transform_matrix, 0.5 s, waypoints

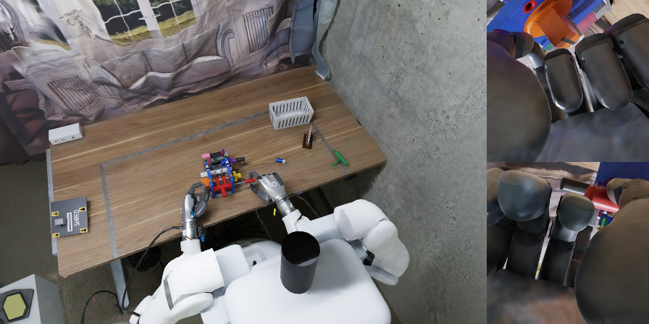R 431 -95 68, 72 31 -62, -69 29 -66, 12, tips -44 -155 228, -44 -177 229, -8 -128 156, 13 -124 144, 20 -139 139. L 450 94 96, 44 -90 -7, 90 44 -1, 0, tips -43 167 216, -45 171 217, -16 144 139, 0 148 130, 17 150 127. Camera -195 170 1238, 52 -19 -83, -34 -94 0
right matrix: 0.024 -0.694 0.719 0.431 -0.902 0.295 0.314 -0.095 -0.430 -0.657 -0.619 0.068; gripper: 0.012; thumb: -0.044 -0.155 0.228; index: -0.044 -0.177 0.229; middle: -0.008 -0.128 0.156; ring: 0.013 -0.124 0.144; little: 0.020 -0.139 0.139
left matrix: -0.038 0.898 0.438 0.450 0.057 0.440 -0.896 0.094 -0.998 -0.009 -0.068 0.096; gripper: 0.000; thumb: -0.043 0.167 0.216; index: -0.045 0.171 0.217; middle: -0.016 0.144 0.139; ring: 0.000 0.148 0.130; little: 0.017 0.150 0.127

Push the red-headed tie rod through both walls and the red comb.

right matrix: 0.025 -0.694 0.720 0.431 -0.902 0.294 0.315 -0.094 -0.430 -0.657 -0.619 0.068; gripper: 0.000; thumb: -0.045 -0.154 0.229
left matrix: -0.036 0.897 0.440 0.449 0.054 0.441 -0.896 0.084 -0.998 -0.008 -0.064 0.097
